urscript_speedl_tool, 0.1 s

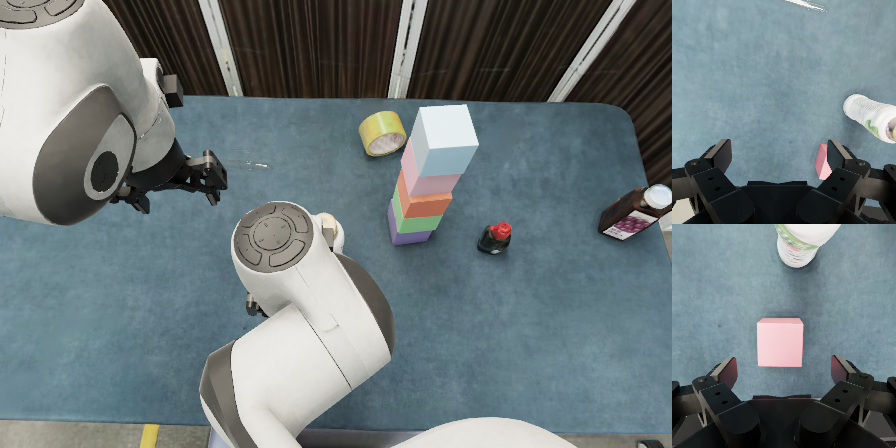R -49 686 138, 1 100 0, 100 -1 -3, 85. L -213 564 267, 0 100 -1, 99 0 14, 85. Camera 869, 0 92 38, 100 0 0

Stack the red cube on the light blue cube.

speedl(in_tool([-0.012, -0.010, 0.147, 0.05, 0.01, 0.03]), a=5) # right
rq_move(1) # right
speedl(in_tool([0.000, 0.000, 0.000, 0.00, 0.00, 0.00]), a=5) # left
rq_move(1) # left
